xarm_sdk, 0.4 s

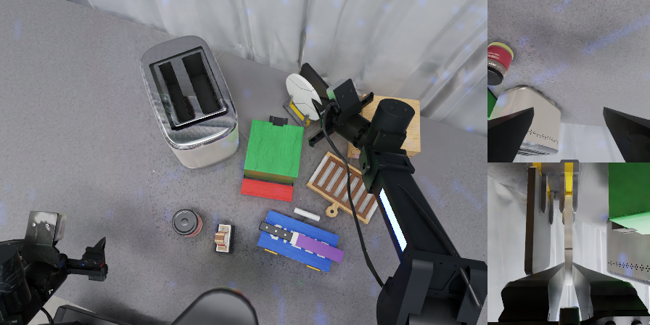R 596 -68 136, 56 72 -41, -80 61 -1, 8. L 177 297 189, 55 10 -83, -18 98 0, 83. Camera 245 5 797, 25 7 -97, 27 -96 0
right.set_servo_cartesian([596.2, -68.0, 136.0, -178.2, 65.5, -125.7])
right.set_gripper_position(82)
left.set_servo_cartesian([176.8, 296.6, 188.9, -179.7, 34.1, -169.4])
left.set_gripper_position(849)

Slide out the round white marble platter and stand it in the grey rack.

right.set_servo_cartesian([596.4, -69.0, 116.9, -179.4, 64.8, -127.2])
right.set_gripper_position(0)
left.set_servo_cartesian([176.8, 296.5, 188.8, -179.8, 34.1, -169.4])
left.set_gripper_position(850)
